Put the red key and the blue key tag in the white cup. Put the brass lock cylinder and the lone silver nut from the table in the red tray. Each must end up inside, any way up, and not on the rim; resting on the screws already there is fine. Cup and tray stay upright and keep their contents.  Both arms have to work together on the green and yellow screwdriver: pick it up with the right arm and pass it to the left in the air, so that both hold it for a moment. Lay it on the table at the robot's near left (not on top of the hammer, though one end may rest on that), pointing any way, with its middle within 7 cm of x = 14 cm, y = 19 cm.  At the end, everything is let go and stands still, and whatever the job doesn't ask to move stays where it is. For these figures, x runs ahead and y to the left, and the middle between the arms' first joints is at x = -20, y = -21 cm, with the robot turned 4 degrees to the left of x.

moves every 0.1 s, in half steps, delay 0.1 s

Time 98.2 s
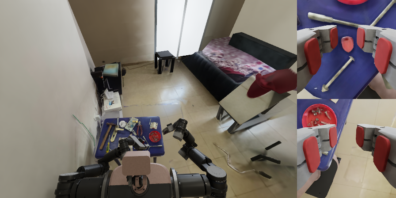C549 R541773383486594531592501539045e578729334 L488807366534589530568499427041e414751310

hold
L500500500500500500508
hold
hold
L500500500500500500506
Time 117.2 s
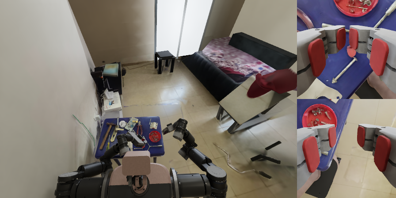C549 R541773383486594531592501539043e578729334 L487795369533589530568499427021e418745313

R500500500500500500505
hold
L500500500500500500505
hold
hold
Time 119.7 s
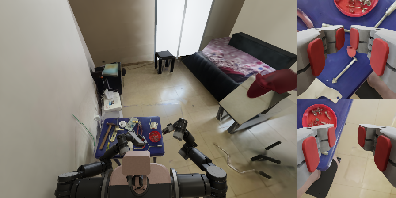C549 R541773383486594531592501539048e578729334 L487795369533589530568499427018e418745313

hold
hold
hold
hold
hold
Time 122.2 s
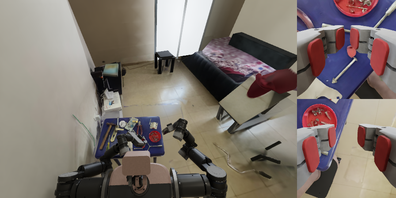C549 R541773383486594531592501540043e578729334 L487795369533589530568499427021e418745313

hold
hold
L500500500500500500505
hold
hold
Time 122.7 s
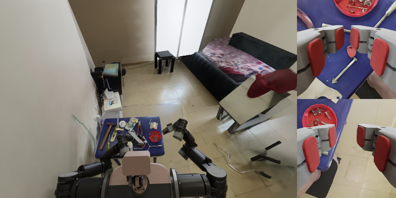C549 R541773383486594531592501540049e578729334 L487795369533589530568499427016e418745313

hold
hold
R500500500500500500505
hold
hold
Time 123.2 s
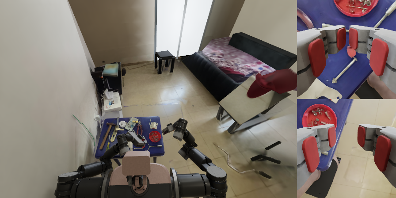C549 R541773383486594531592501540043e578729334 L487795369533589530568499427021e418745313

hold
hold
hold
hold
hold
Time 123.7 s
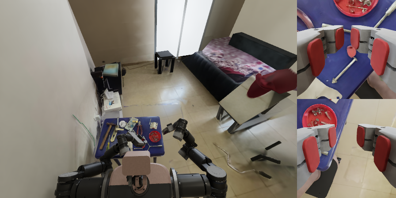C549 R541773383486594531592501540048e578729334 L487795369533589530568499427015e418745313

hold
hold
R500500500500500500505
hold
hold
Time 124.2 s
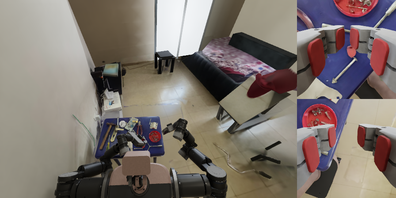C549 R541773383486594531592501539045e578729334 L487795369533589530568499427020e418745313

R500500500500500500505
hold
hold
hold
hold
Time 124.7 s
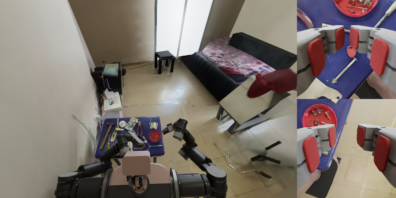C549 R541773383486594531592501539049e578729334 L487795369533589530568499427015e418745313

L500500500500500500505
hold
R500500500500500500505
hold
hold
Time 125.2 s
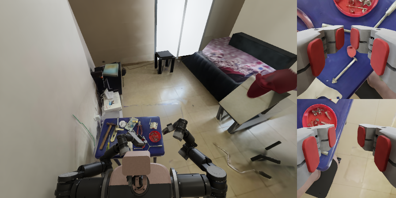C549 R541773383486594531592501539043e578729334 L487795369533589530568499427021e418745313

hold
hold
hold
hold
hold
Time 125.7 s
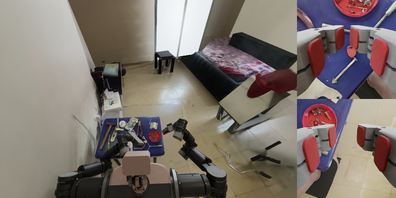C549 R541773383486594531592501540048e578729334 L487795369533589530568499427016e418745313

hold
hold
R500500500500500500505
hold
hold
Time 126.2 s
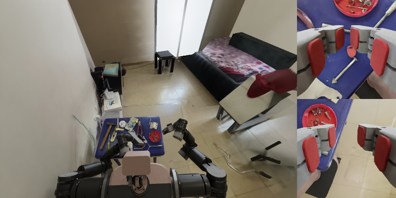C549 R541773383486594531592501540042e578729334 L487795369533589530568499427021e418745313

R500500500500500500505
hold
hold
hold
hold
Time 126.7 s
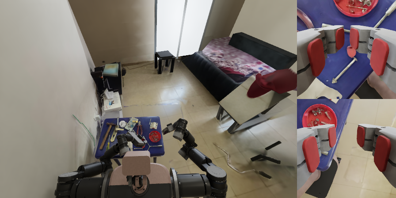C549 R541773383486594531592501540047e578729334 L487795369533589530568499427018e418745313

L500500500500500500505
hold
R500500500500500500505
hold
hold
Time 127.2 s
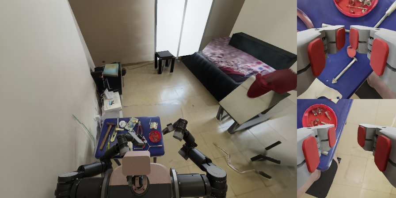C549 R541773383486594531592501540043e578729334 L487795369533589530568499427022e418745313

hold
hold
L502500499500500500505
hold
hold
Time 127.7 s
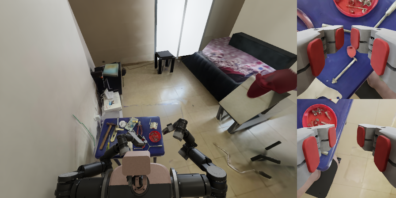C549 R541773383486594531592501540049e578729334 L487795369533589530568499427016e418745313

hold
hold
R500500500500500500505
hold
hold
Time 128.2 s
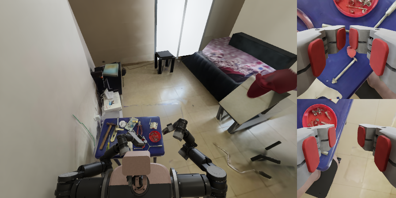C549 R541773383486594531592501540043e578729334 L487795369533589530568499427021e418745313

R500500500500500500505
hold
L498500501500500500505
hold
hold
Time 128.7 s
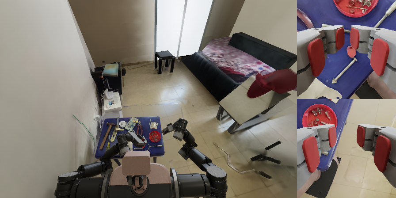C549 R541773383486594531592501540047e578729334 L487795369533589530568499427017e418745313

L500500500500500500505
hold
R500500500500500500505
hold
hold
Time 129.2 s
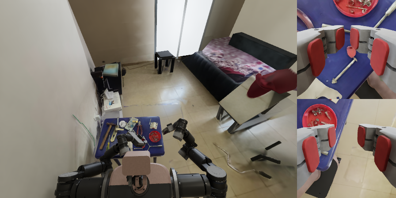C549 R541773383486594531592501540043e578729334 L487795369533589530568499427021e418745313

hold
hold
hold
hold
hold
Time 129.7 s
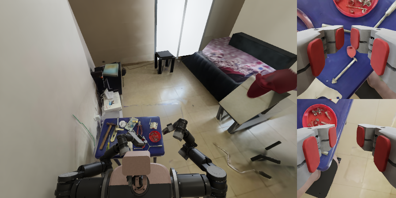C549 R541773383486594531592501540046e578729334 L487795369533589530568499427018e418745313

hold
hold
R500500500500500500506
hold
hold
